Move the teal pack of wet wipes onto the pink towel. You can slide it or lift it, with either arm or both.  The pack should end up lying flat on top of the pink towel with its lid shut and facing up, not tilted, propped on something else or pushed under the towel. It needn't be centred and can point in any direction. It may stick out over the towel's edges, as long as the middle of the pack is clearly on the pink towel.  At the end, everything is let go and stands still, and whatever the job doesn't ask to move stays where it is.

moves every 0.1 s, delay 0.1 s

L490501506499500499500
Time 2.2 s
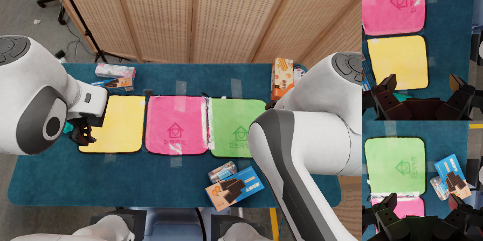C568 R561638297502600501496501400085e554554178 L436637304498600501493501400085e430553185

L480501512499500498500
L461502523
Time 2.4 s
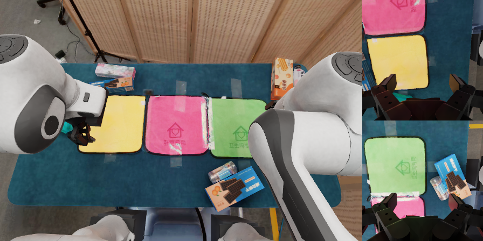C568 R561638297502600501496501400085e554554178 L433637305499600501493501400085e430552187

L452503529
L445506533499501500500
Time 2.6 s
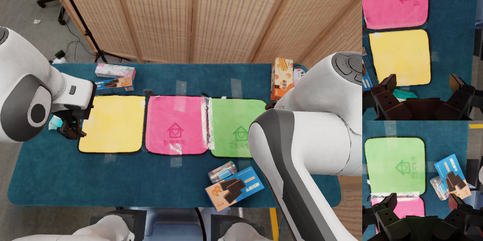C568 R561638297502600501496501400085e554554178 L422638311500600501493500400085e430549194

L443507535
L442509536500502500500
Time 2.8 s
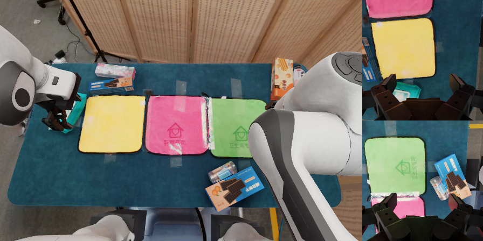C568 R561638297502600501496501400085e554554178 L410640318500600500493500400085e429547204

L442509536
L444513534
